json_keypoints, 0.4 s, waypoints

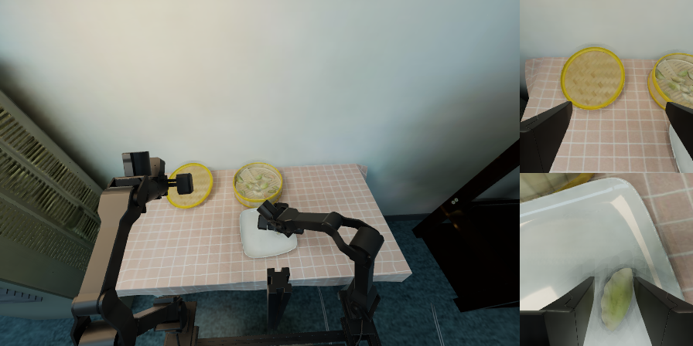R 326 -79 38, 48 -7 -88, -19 -98 -3, 35. L 349 300 345, 75 -1 -66, 0 -100 2, 85. Camera -94 16 855, 67 -2 -74, -6 -100 -3
{"right": {"points": [269.1, -70.8, 143.3, 331.6, -52.4, 38.9, 321.1, -106.0, 37.4]}, "left": {"points": [259.0, 301.5, 424.1, 349.1, 247.6, 345.8, 349.1, 353.0, 344.1]}}

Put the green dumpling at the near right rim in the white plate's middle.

{"right": {"points": [353.5, -60.0, 199.6, 404.2, -46.0, 88.3, 415.7, -97.9, 100.4]}, "left": {"points": [259.0, 301.5, 424.2, 349.2, 247.7, 345.9, 349.2, 353.1, 344.3]}}
